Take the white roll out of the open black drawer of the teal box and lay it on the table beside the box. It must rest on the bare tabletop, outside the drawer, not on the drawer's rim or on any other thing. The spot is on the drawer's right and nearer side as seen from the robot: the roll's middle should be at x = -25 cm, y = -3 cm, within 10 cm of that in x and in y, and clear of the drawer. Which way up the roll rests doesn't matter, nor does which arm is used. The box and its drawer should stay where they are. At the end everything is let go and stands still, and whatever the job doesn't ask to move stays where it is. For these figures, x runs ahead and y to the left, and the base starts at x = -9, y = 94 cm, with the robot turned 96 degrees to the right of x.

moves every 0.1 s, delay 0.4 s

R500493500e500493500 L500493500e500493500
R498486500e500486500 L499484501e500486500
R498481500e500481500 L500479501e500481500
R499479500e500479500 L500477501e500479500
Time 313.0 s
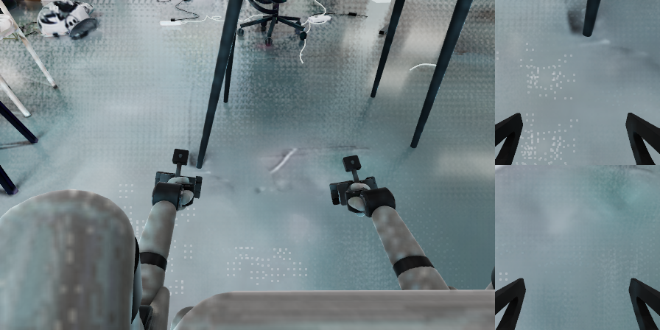C546 R585662381511567573598479505089e577605265 L446657383487565575598519500089e457605266

R500478500e500478500 L500477501e501478500
R500478499e500478500 L500476501e501478500
R499478500e500478500 L501477501e501478500
R499479500e500478500 L501477501e500478500
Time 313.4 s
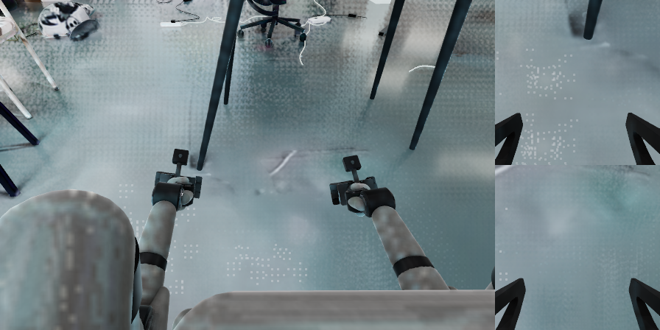C546 R585662381511567573598479505089e577606265 L446657383487565575598519500089e457606266

R500479500e500478500 L501477501e500478500
R500478500e500478500 L500477501e501478500
R499478500e500478500 L500477501e501478500
R499478500e500478500 L500477501e501478500
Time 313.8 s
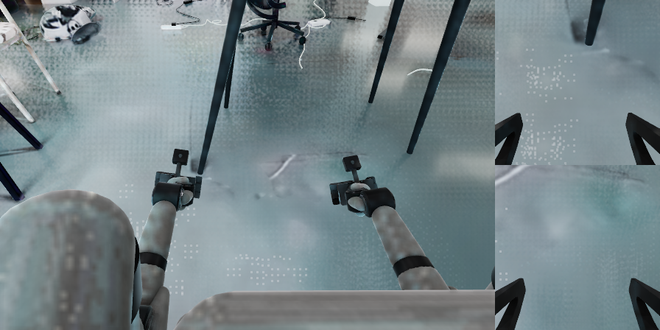C546 R585662381511567573598479505089e577606265 L446657383487565575598519500089e457606266

R500478500e500478500 L501477501e500478500
R500478500e500478500 L501477501e500478500
R500478500e500478500 L500477500e500478500
R500478500e500478500 L500477501e501478500
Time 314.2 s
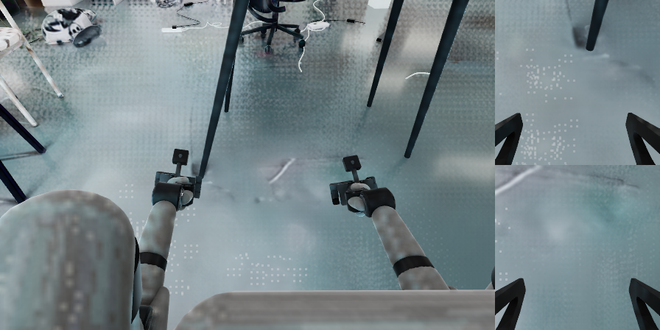C546 R585662381511567573598479505089e577606265 L446657383487565575598519500089e457606266

R500478500e500478500 L500477501e501478500
R500478500e500478500 L500477500e500478500
R499478500e500478500 L501477500e500478500
R499478500e500478500 L500477501e501478500
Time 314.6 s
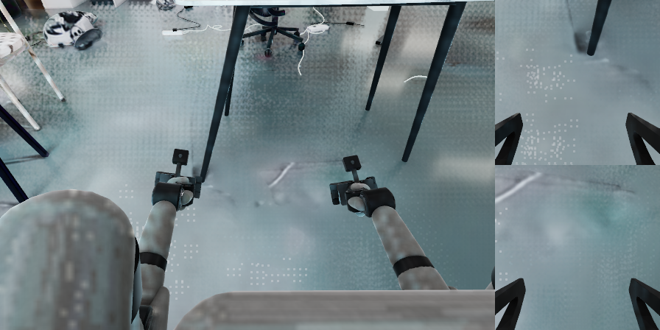C546 R585662381511567573598479505089e577606265 L446657383487565575598519500089e457606266

R500478500e500478500 L500477501e501478500
R500478500e500478500 L501477500e500478500
R500478500e500478500 L501477500e500478500
R500478500e500478500 L500477501e500478500
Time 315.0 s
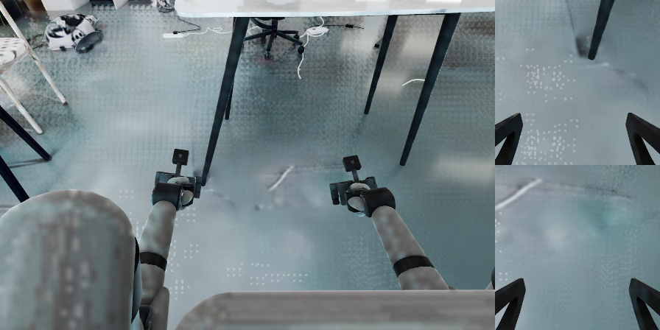C546 R585662381511567573598479505089e577606265 L446657383487565575598519500089e457606266

R500478500e500478500 L500478501e501478500
R500478500e500478500 L500477501e501478500
R500478500e500478500 L500477501e500478500
R500478500e500478500 L501477500e500478500
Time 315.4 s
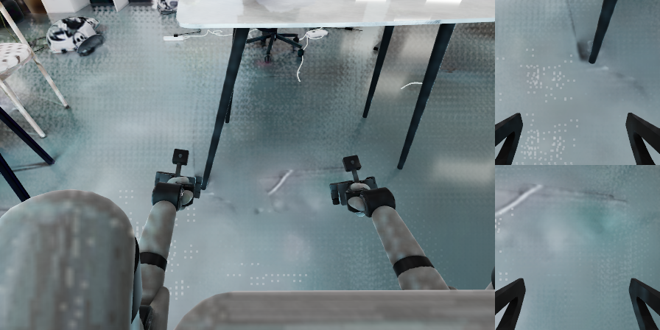C546 R585662381511567573598479505089e577606265 L446657383487565575598519500089e457606266

R500478500e500478500 L500477501e500478500
R500479500e500478500 L500477501e501478500
R500478500e500478500 L500477501e501479500
R500478500e500478500 L500477501e500478500
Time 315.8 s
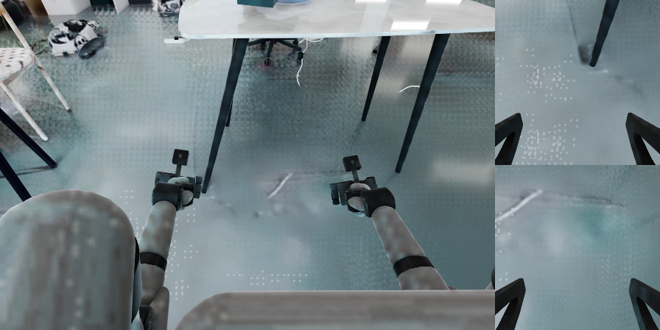C546 R585662381511567573598479505089e577606265 L446657383487565575598519500089e457606266

R500478500e500478500 L501477501e500478500
R500478500e500478500 L500477501e500478500
R500478500e500478500 L500477501e501478500
R500479500e500478500 L500477501e501478500
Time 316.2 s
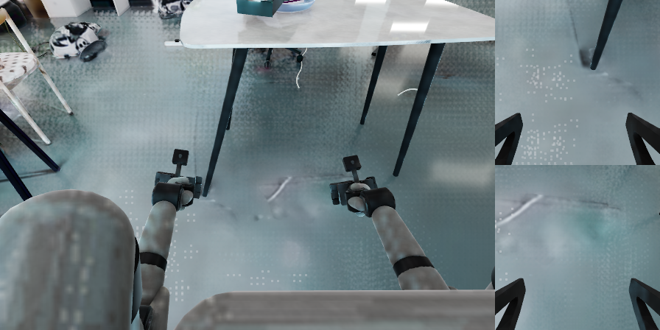C546 R585662381511567573598479505089e577606265 L446657383487565575598519500089e457606266

R500478500e500478500 L501477500e500478500
R500478500e500478500 L501477500e500478500
R500478500e500478500 L500477501e500478500
R500478500e500478500 L500477501e501478500
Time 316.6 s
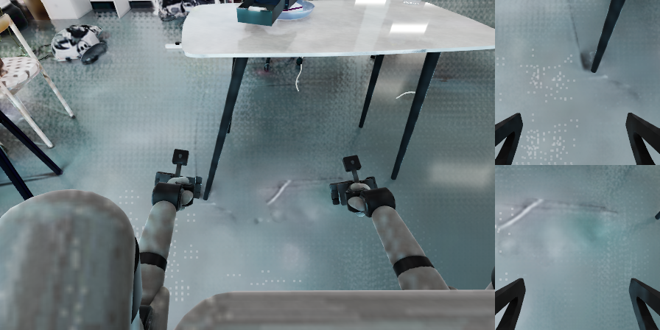C546 R585662381511567573598479505089e577606265 L446657383487565575598519500089e457606266

R500478500e500478500 L500477501e501478500
R500478500e500478500 L501477501e500478500
R500478500e500478500 L501477501e500478500
R499478500e500478500 L500477501e500478500
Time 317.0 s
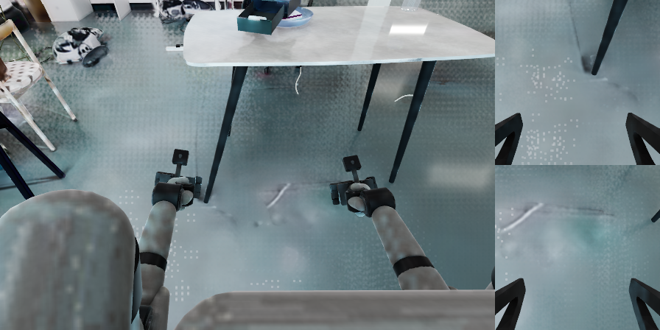C546 R585662381511567573598479505089e577606265 L446657383487565575598519500089e457606266

R499478500e500478500 L500477501e500478500
R500478500e500478500 L500477501e500478500
R500478500e500478500 L500476501e500478500
R500479500e500478500 L501476501e501478500
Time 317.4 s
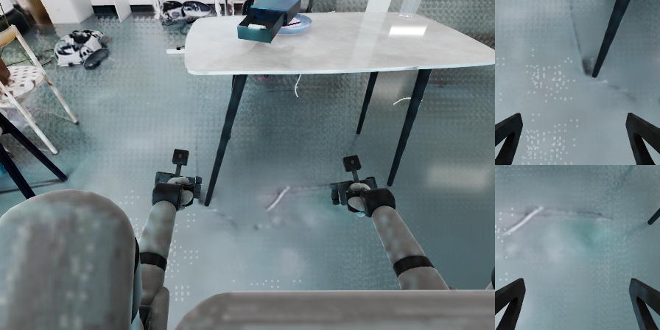C546 R585662381511567573598479505089e577606265 L446657383487565575598519500089e457606266

R500479500e500478500 L501477501e501478500
R499478500e500478500 L500477500e500478500
R500478500e500478500 L500477501e500478500
R500478500e500478500 L500477501e500478500
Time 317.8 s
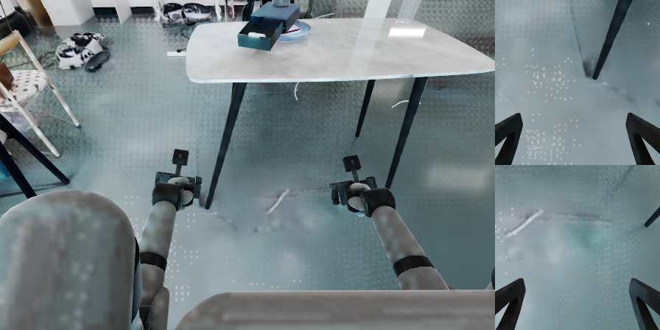C546 R585662381511567573598479505089e577606265 L446657383487565575598519500089e457606266

R500478500e500478500 L501477501e500478500
R499478500e500478500 L500477501e500478500
R500478500e500478500 L500476501e500478500
R500478500e500478500 L500476501e500478500
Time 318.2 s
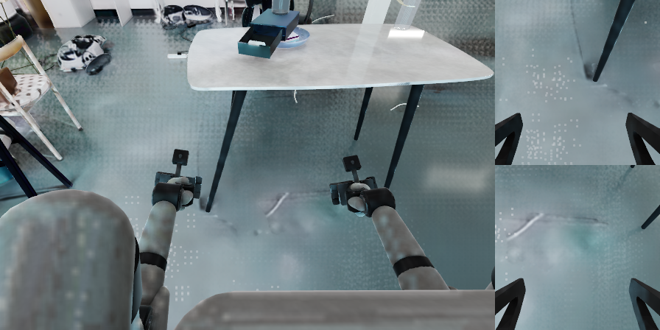C546 R585662381511567573598479505089e577606265 L446657383487565575598519500089e457606266

R500478500e500478500 L500476501e500478500
R499485500e500484500 L500483501e500484500
R499492500e500491500 L501490500e500491500
R500497500e499496500 L501495500e501497500
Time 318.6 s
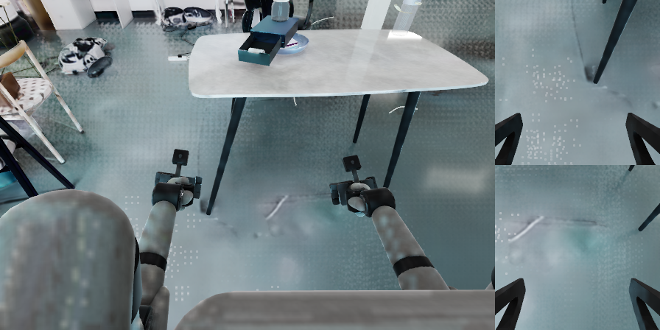C546 R585662381511567573598479505089e577606265 L446657383487565575598519500089e457606266

Re499498500 L500497500e501498500
Re499498500 Le501498500
Re500498500 Le501498500
hold
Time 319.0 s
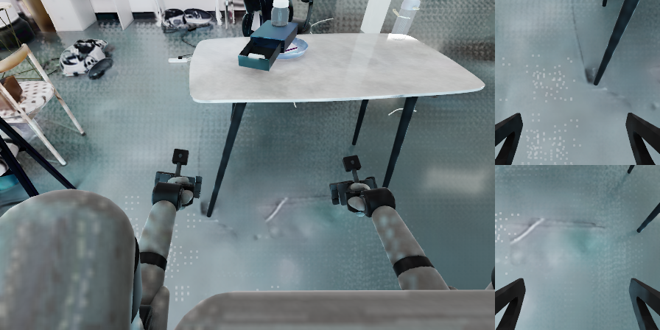C546 R585663381511568573598480505089e577606265 L446657383487565575598519500089e457606266

hold
hold
hold
hold
R500492500e500492500 L500492500e500492500
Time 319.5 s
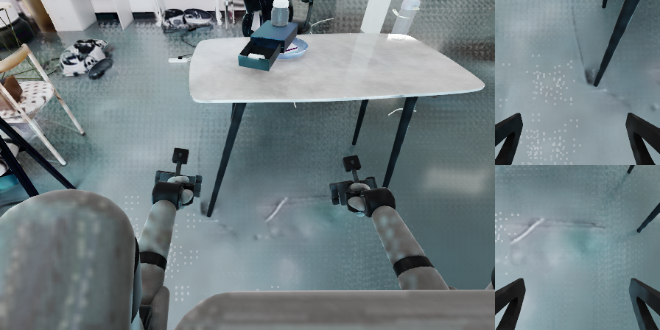C546 R585663381511568573598480505089e577606265 L446656384487565575598519500089e457606266

R500485500e500485500 L500485500e500485500
R500479500e500480500 L500480500e500480500
R500478500e500479500 L500479500e500479500
R500478500e500478500 L500479500e500478500
R500478500e500478500 L500478500e500478500
R500477500e500478500 L500478500e500478500
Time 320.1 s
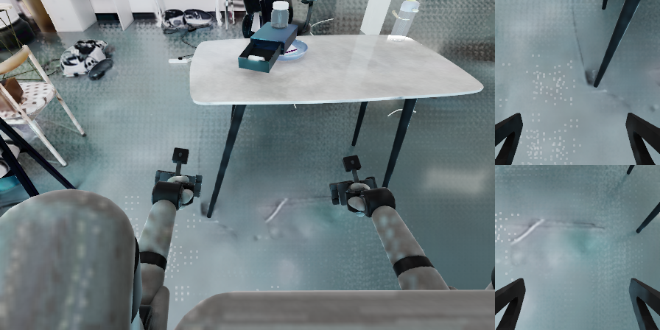C546 R585663381511568573598480505089e577606265 L446656384487565575598519500089e457606266

R500478500e500478500 L500479500e500478500
R500478500e500478500 L500479500e500478500
R500478500e500478500 L500479499e500478500
R500478500e500478500 L500479499e500478500
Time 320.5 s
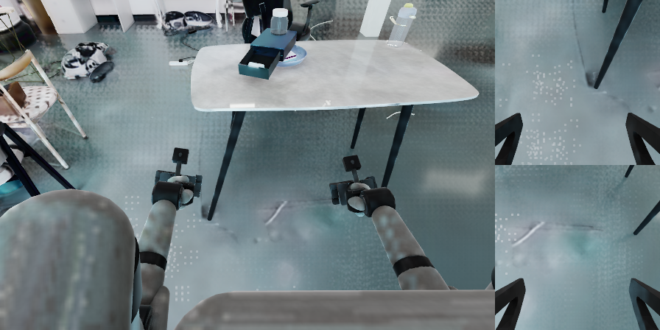C546 R585662381511567573598479505089e577606265 L446656384487565575598519500089e457606266

R500478500e500478500 L500479500e500478500
R500478499e500478500 L500478500e500478500
R500479499e500478500 L500479500e500478500
R500478500e500478500 L500479500e500478500
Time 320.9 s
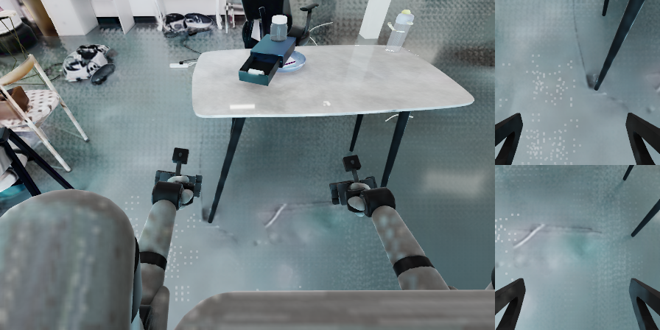C546 R585662381511567573598479505089e577606265 L446656384487565575598519500089e457606266

R500477500e500478500 L500479500e500478500
R500478500e500478500 L500479499e500478500
R500478500e500478500 L500479499e500478500
R500478500e500478500 L500479500e500478500
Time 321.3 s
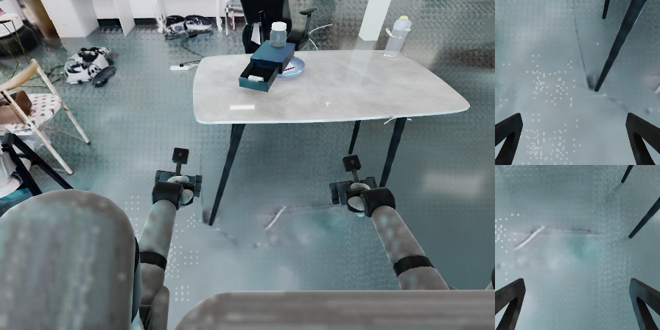C546 R585662381511567573598479505089e577606265 L446656384487565575598519500089e457606266

R500478500e500478500 L500479500e500478500
R500478500e500478500 L500479500e500478500
R500478500e500478500 L500479500e500478500
R500478500e500478500 L500479499e500478500
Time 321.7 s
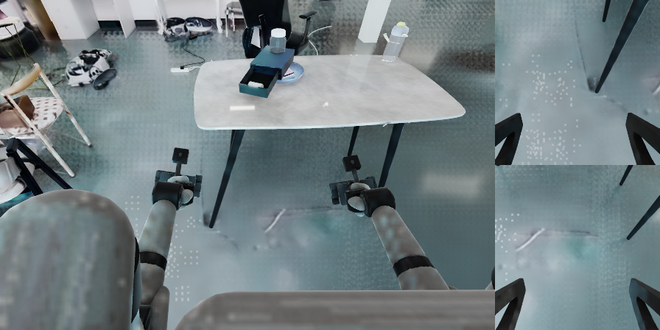C546 R585662381511567573598480505089e577606265 L446656384487565575598519500089e457606266

R500478500e500478500 L500479499e500478499
R500478500e500478500 L500479500e500478500
R500478500e500478500 L500479500e501478500
R500478500e500478500 L500479499e500479500
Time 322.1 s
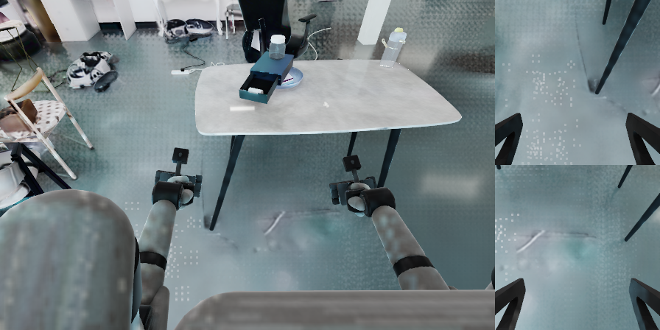C546 R585662381511567573598479505089e577606265 L446656384487565575598519500089e457606266

R500477500e500478500 L500479499e500478500
R500478500e500478500 L500479500e500478500
R500477501e500478500 L500478500e500478500
R500477501e500478500 L500479500e500478500
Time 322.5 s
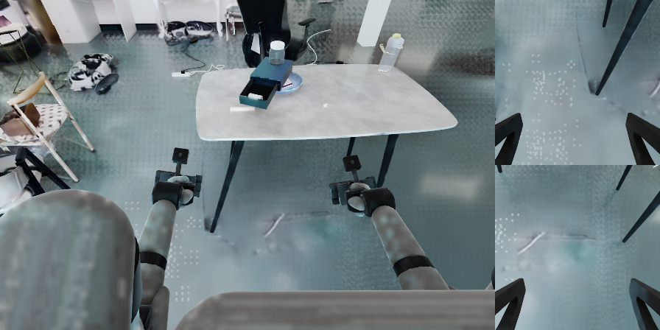C546 R585662381511567573598479505089e577606265 L446656384487565575598519500089e457606266

R500478500e500478500 L499479500e500478500
R500481500e500481500 L499482500e500481500
R500488500e500488500 L500489499e500489500
R500495500e500493500 L500496499e501494500
